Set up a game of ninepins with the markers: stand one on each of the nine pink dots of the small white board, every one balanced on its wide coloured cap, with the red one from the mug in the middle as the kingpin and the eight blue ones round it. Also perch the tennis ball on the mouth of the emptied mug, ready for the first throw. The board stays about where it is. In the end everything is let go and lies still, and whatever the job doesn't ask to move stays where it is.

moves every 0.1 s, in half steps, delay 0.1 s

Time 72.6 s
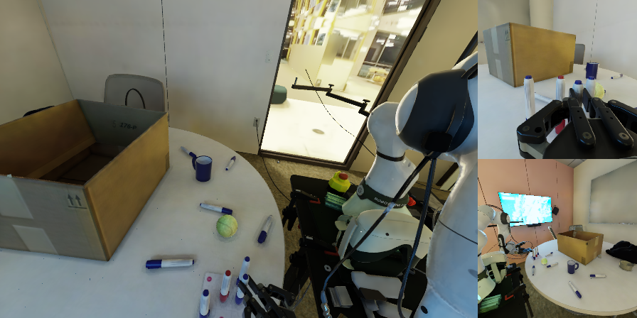C532 R519615305437497577577499563021e584512304

R498498504498500501516
R501492502500500503507
R506488495
R522474476
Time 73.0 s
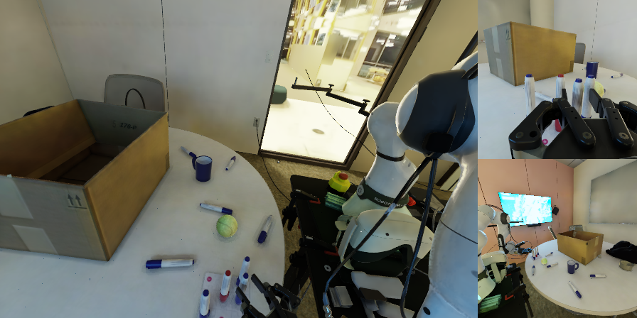C532 R520615304436497577577499564042e584512304

R537460457
R537424466492504507500
R532392483485506510500
R523382517466514519510
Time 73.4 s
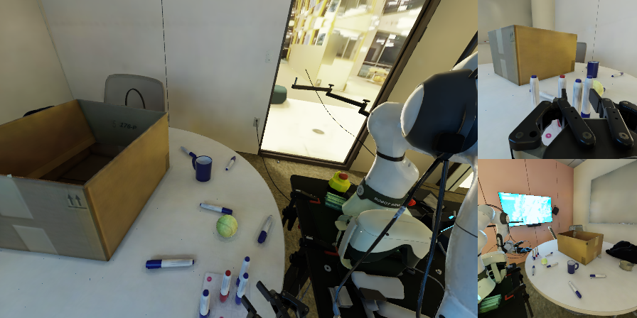C532 R522612299436499576576501564042e586510304

R516384549448520529510
R512404585432528538508
R509426606422534544500
R506448627416540549500
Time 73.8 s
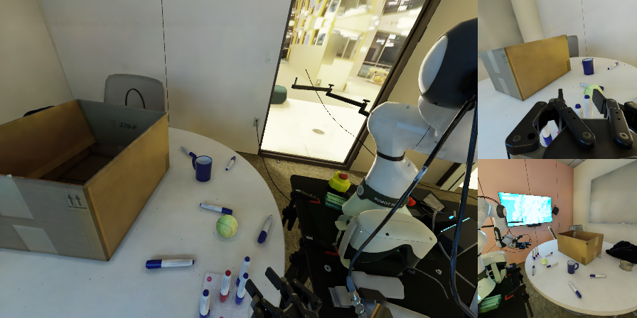C532 R523598301442509581580526554052e588496311

R508462638414544553500
R509476654414550556500
R509484664415556558500
R508496681415566560500
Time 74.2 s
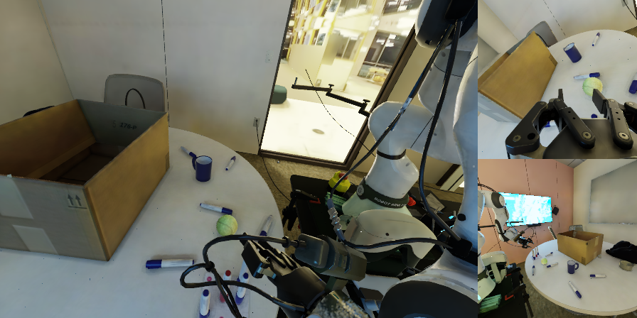C532 R520594319456530584577561518052e589480327

R509504691415572560500
R510516698418578561500
R511524699419584559500
R511532697422590559500
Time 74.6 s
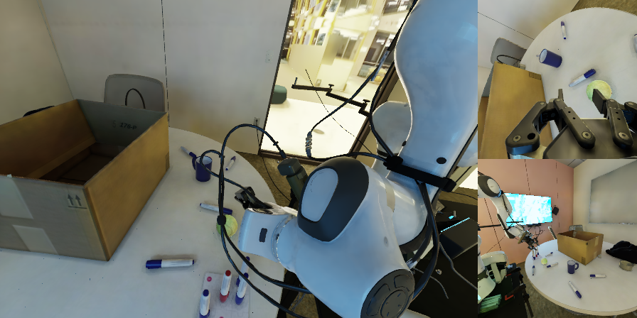C532 R516595342470551581557577473052e592470342

R510538692426594558500
R508546686433598557500
R504552682438602556500
R501558676445606553500
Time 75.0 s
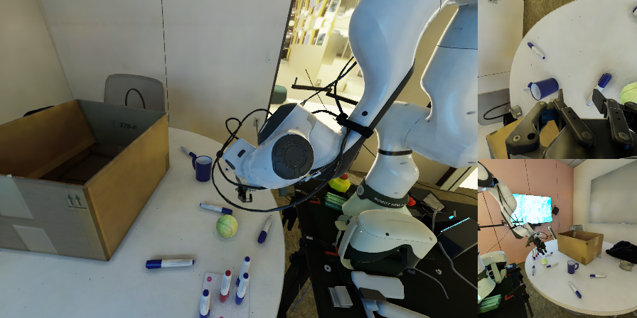C532 R513603377487574565506566426052e595464359

R496562673448610550500
R489568665455614546500
R480574660461616544500
R470578652470618542500
